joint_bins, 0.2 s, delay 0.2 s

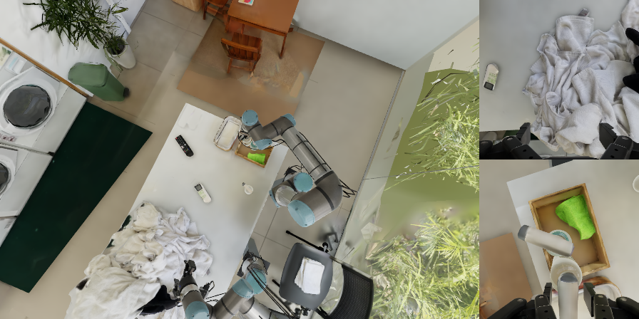R joints 58 -99 115 -106 -90 -17, 419 -411 216, 0 0 -100, 25 97 0, 44. L joints 72 -126 112 -103 -82 -15, 378 364 424, 48 0 -88, 1 100 1, 87. Camera 300 -69 1551, 7 -14 -99, -89 -46 0

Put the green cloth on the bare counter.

128 125 113 145 128 128 128 128 128 128 128 128 128 255
